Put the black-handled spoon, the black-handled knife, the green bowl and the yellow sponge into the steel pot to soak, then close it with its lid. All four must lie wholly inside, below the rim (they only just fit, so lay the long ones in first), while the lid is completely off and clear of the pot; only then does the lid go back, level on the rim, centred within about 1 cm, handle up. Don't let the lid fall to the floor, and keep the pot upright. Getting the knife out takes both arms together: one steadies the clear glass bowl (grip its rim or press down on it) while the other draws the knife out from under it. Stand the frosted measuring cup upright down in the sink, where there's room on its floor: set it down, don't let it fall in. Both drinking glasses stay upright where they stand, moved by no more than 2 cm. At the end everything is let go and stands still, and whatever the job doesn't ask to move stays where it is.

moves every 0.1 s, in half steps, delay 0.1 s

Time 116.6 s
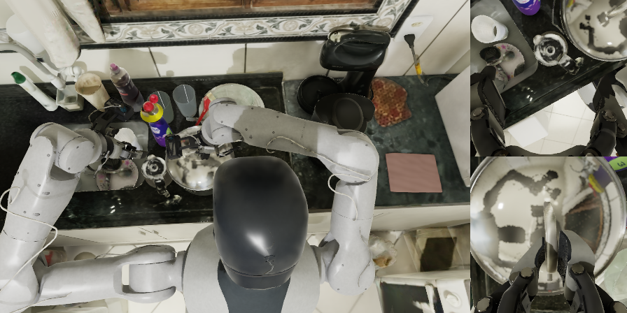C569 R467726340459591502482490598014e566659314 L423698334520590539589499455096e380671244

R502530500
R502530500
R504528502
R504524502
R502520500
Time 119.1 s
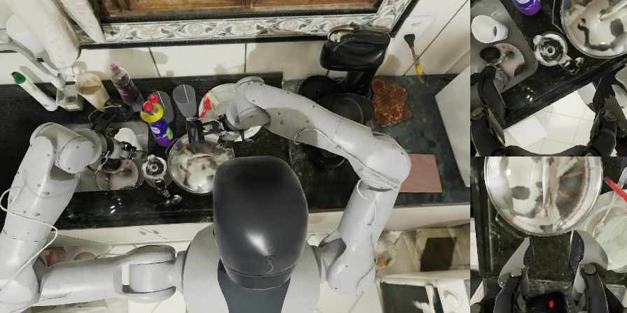C569 R487705345460592501482491598039e580654309 L423698334520590539589499455096e380671244

R518474505
R504486504
R498494500
R498494500
R498496498
R498496498
R498496498
hold
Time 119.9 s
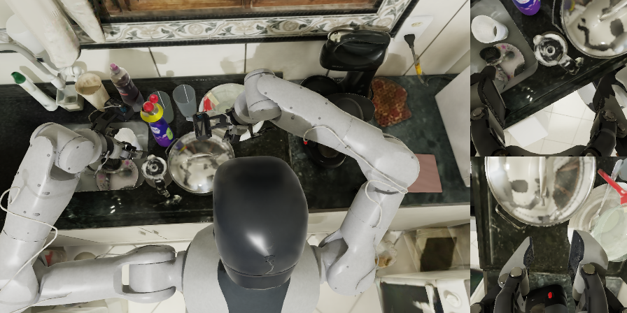C569 R489703345459591502482490598039e583654307 L423698334520590539589499455096e380671244

hold
hold
hold
hold
hold
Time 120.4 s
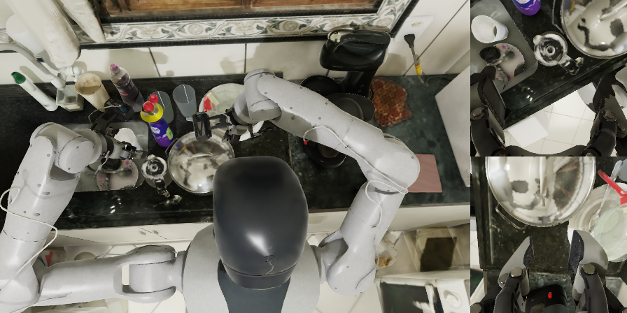C569 R489703345459591502482490598039e583654307 L423698334520590539589499455096e380671244

hold
hold
hold
hold
hold
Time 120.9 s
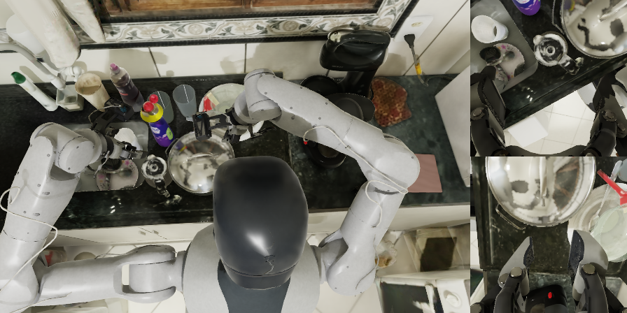C569 R489703345459591502482490598039e583654307 L423698334520590539589499455096e380671244

hold
hold
hold
hold
hold
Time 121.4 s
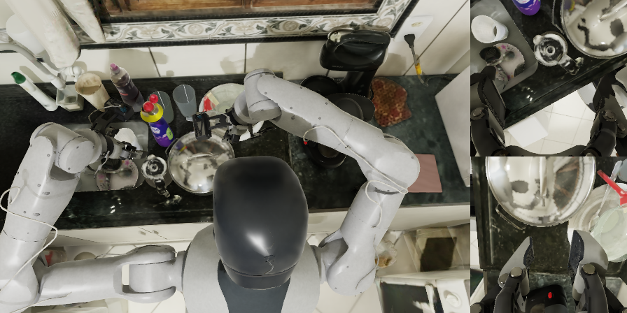C569 R489703345459591502482490598039e583654307 L423698334520590539589499455096e380671244

done
